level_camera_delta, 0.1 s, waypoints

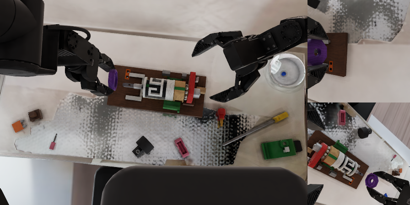R 107 695 212, -59 79 -13, -38 -14 91, 100. L -116 770 222, 30 95 -2, 7 0 100, 50. Camera 855, 0 98 21, 100 0 0

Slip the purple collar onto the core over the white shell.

R499500500501499500499 L510517496500506501457
